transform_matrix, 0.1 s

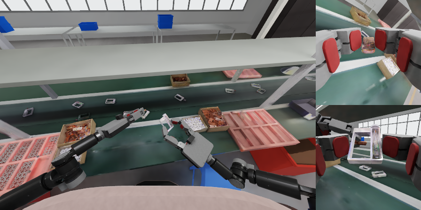R 425 -56 228, 65 74 17, 75 -66 -2, 33. L 524 105 226, 77 -59 -25, -37 -73 58, 20. Base. Camera 80 1 751, 68 -1 -73, 0 -100 1
right matrix: -0.091 0.753 0.651 0.425 -0.140 -0.657 0.740 -0.056 0.986 -0.024 0.165 0.228; gripper: 0.033
left matrix: 0.520 -0.366 0.772 0.524 0.356 -0.729 -0.585 0.105 0.777 0.579 -0.248 0.226; gripper: 0.020
base: 0.000 0.000 0.000

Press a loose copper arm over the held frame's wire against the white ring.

right matrix: -0.091 0.754 0.651 0.425 -0.139 -0.657 0.741 -0.056 0.986 -0.023 0.164 0.228; gripper: 0.024
left matrix: 0.523 -0.371 0.767 0.525 0.356 -0.723 -0.592 0.106 0.774 0.583 -0.246 0.227
